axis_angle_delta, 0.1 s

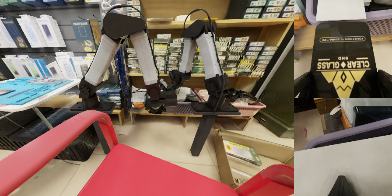R 278 -66 306, 17 72 -67, 96 -27 -5, 0. L 123 -31 311, 75 -9 -66, -14 -99 -1, 75. Camera -393 12 669, 87 3 -50, 3 -100 -1

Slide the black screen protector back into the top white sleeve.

right position: -1.6 -1.4 -2.1; rotation: -0.79 0.58 -0.22 6.1
left position: 0.0 0.1 -0.1; rotation: 0.20 0.84 -0.50 0.1; gripper: 6.5
